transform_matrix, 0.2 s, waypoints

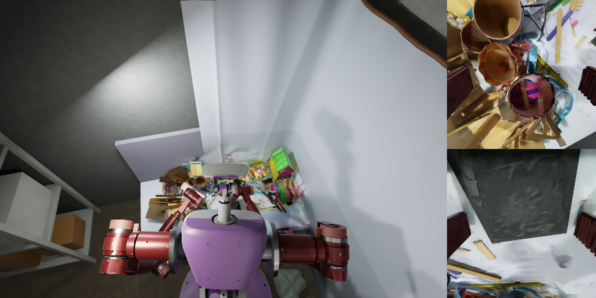R 414 0 18, 0 22 -97, -100 -8 -2, 92. L 447 194 203, 39 -6 -92, -52 -84 -17, 92. Camera -178 -13 1631, 56 3 -83, 3 -100 -1
right matrix: 0.078 -0.997 0.003 0.414 -0.971 -0.075 0.225 0.000 -0.224 -0.020 -0.974 0.018; gripper: 0.092
left matrix: 0.761 -0.516 0.393 0.447 -0.539 -0.840 -0.060 0.194 0.361 -0.166 -0.918 0.203; gripper: 0.092

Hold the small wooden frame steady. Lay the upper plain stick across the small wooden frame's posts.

right matrix: 0.077 -0.997 0.003 0.414 -0.971 -0.075 0.225 0.000 -0.224 -0.021 -0.974 0.032
left gripper: 0.052
